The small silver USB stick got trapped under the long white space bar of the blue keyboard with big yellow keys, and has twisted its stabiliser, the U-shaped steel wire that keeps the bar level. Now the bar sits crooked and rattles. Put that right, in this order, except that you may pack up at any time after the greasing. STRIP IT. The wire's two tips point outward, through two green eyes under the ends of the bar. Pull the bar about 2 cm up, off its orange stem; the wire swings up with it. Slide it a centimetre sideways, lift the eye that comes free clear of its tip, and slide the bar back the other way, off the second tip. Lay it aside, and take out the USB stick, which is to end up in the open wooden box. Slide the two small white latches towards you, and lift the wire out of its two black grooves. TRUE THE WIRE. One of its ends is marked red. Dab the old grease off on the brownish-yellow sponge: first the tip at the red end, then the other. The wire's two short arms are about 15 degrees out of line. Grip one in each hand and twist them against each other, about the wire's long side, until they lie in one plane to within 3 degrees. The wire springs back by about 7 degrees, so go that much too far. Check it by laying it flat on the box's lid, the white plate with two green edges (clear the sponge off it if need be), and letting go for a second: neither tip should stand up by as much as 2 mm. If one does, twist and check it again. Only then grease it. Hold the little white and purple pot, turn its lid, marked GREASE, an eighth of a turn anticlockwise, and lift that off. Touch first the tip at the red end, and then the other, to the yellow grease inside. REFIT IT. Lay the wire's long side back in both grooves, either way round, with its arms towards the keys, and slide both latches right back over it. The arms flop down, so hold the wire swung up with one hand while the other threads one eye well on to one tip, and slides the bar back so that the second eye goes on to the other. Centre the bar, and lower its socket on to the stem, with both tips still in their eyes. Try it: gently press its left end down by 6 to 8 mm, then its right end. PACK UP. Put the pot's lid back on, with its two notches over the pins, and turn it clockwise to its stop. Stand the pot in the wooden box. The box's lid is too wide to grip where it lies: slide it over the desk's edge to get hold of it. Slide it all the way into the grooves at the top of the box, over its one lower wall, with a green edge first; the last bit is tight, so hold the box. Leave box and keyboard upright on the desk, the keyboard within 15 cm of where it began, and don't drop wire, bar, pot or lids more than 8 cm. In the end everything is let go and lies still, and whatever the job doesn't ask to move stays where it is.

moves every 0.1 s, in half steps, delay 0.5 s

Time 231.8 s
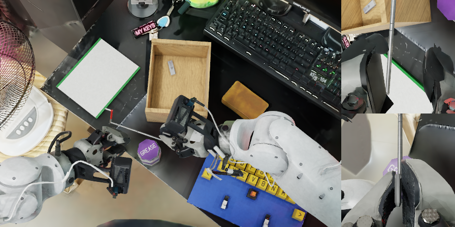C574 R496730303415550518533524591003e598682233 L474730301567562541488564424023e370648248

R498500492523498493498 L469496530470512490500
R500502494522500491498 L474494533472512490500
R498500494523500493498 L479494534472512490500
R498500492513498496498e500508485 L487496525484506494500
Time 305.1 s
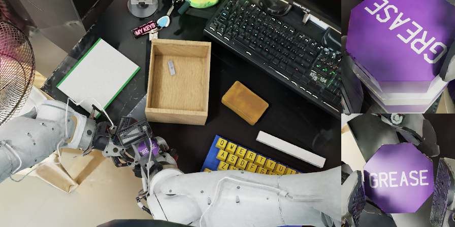C574 R488751300472578557589499545049e574663262 L490763298591535478476500403059e410680266

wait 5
L500500500500500500520
L500500500500500500520
R503504497 L500500500500500500516
R504504499 L501498502
R504502499 L501498502
R504502499 L500498500
R504502499
R504502499 L473490508
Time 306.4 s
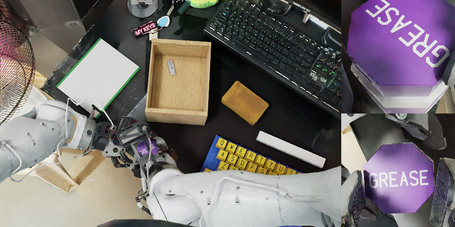C574 R488751300472577557589500545049e574663262 L490763298591535478476499403075e410680266

L448482516
R502484499500508500490 L434478518
R502466499500518500490 L436476515
R494440500501518502490 L461486510
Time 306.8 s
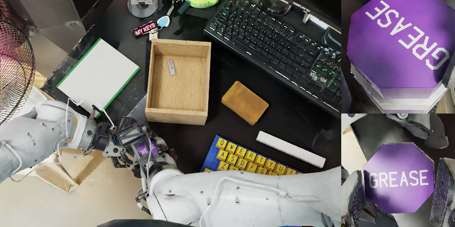C574 R488751300472577557589500545049e574663262 L490763298591535478476499403077e410680266

R492420507504514501490 L487496504
R493424512506510500490
R495428510504510499490e465414517
R498424507502512499490e466412512
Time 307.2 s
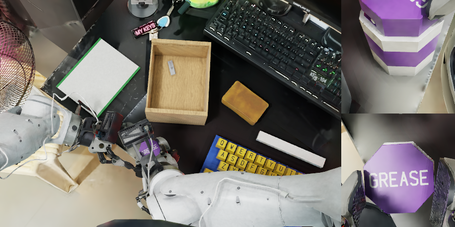C574 R490751300475578557592499540049e574662262 L481760300591535478476499403077e406678267

R493422511506510500490
R502432527504514501490
R510440541502520501490e487442498
R522458565504520501490e487448498
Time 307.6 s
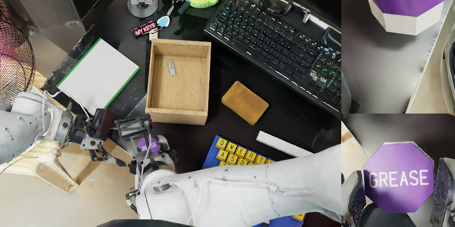C574 R490738299482579559596500529049e567646268 L477759301591535478477500403077e404676267

R523478577504516501490
R528494567502514499490 Le505494509
R526494565502514501490 Le505492509
R529496569502516501490e479472498
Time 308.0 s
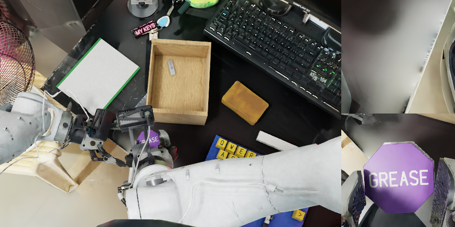C574 R492725303491579561599500515049e563632269 L477759301591535478476499403077e404676267

R530494570504516499490e470468497
R530492572503514497490
R528494571502516499490
R526494565504516501490
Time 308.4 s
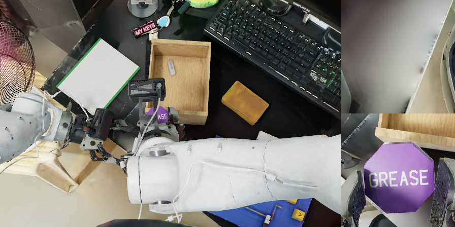C574 R496723315497578562600500505049e561627269 L477759301591535477476499403077e404675267

R514498540502508501490e472482498
R511500530500506500490e467478495
R513492536503506497490
R513490538504508499490
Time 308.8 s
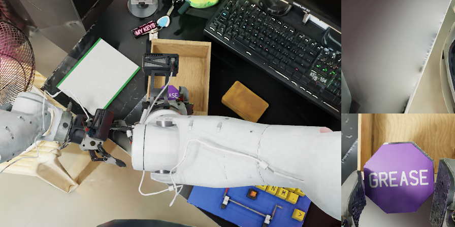C574 R503723329505578562600499494049e557623268 L477759301591535478476499403077e404675268

R508498527
R506500521500504500490e482494497
R503498518e480490498
R504492520502502499490
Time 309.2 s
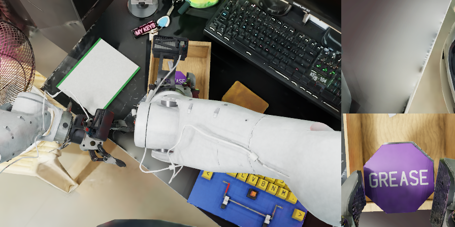C574 R506723335508578562599499488049e554622268 L477759301591535478476499403077e404675268

R506492519502504501490
R504494520
R502498514
R500498508
